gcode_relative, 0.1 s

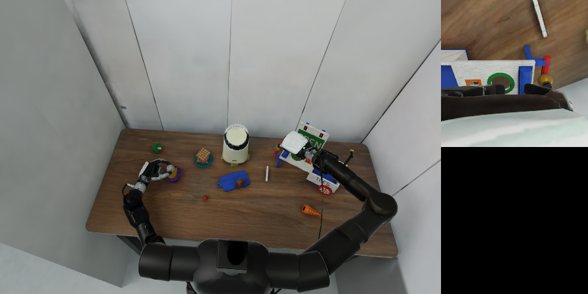R 540 -256 173, 22 -13 -97, 50 87 0, 26, tips -42 131 169, -41 183 164, -32 123 100, -54 126 97, -74 129 93. L 459 306 92, 26 -96 -6, 96 26 -2, 35, tips 11 126 180, 13 182 175, 16 127 110, 35 129 106, 53 131 102. Camera -137 25 1165, 57 4 -82, 6 -100 0

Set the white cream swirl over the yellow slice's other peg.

T1 G91 G1 X0.0 Y0.0 Z0.0 A0.0 B0.0 C0.0 S32.4
T2 G91 G1 X0.9 Y-0.4 Z-2.0 A0.6 B0.1 C0.0 S0.0
